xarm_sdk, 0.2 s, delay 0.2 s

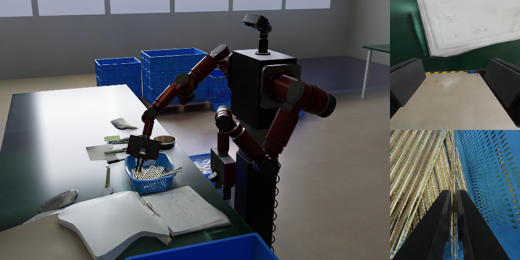R 601 -36 32, 37 47 -80, 92 -28 27, 6. L 379 426 112, -1 -1 -100, -4 -100 1, 78. Camera 943 1678 856, -32 -88 -34, -94 34 0
right.set_servo_cartesian([601.4, -35.7, 32.5, 161.6, -32.7, 83.1])
right.set_gripper_position(67)
left.set_servo_cartesian([378.9, 425.6, 112.4, 179.4, 0.7, -2.5])
left.set_gripper_position(847)

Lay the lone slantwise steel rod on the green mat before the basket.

right.set_servo_cartesian([600.0, -35.2, 35.3, 161.5, -31.8, 82.7])
right.set_gripper_position(0)
left.set_gripper_position(846)
